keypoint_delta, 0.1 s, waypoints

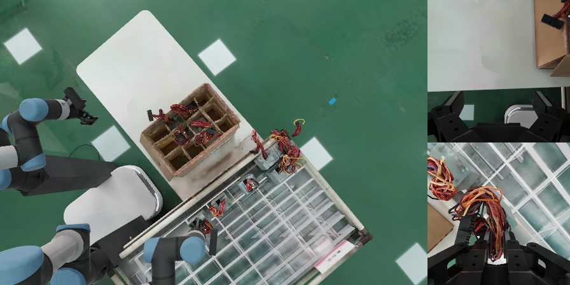R -65 1189 -241, -1 100 0, -9 0 -100, 13. L -533 1196 274, 27 94 22, 62 1 -79, 85. Camera 1469, 0 99 11, 100 0 0

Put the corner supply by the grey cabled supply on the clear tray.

R499550500501500487503500513 L500500500
